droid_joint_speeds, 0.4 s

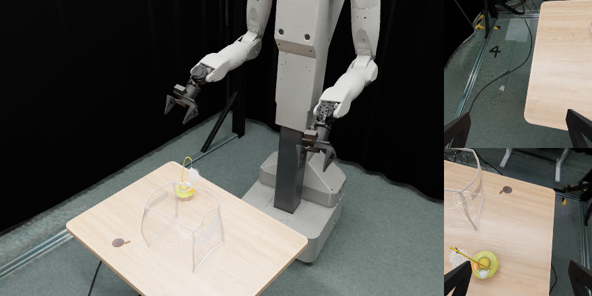R joints 5 -9 -1 99 1 -40 1, 601 -298 359, 80 -9 -60, 0 -99 16, 89. L joints -6 9 0 -96 -1 41 -1, 593 300 331, 76 11 -64, 0 -99 -17, 89. Torso joints -30. Base. Camera 1871 699 1300, -70 -43 -56, -52 85 0

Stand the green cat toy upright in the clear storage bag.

[0.00, 0.00, 0.00, 0.00, 0.00, 0.00, 0.00, 0.01, 0.00, 0.00, 0.00, 0.00, 0.00, 0.00, 0.00, 0.01, 0.000, 0.050, 0.001, 0.039]
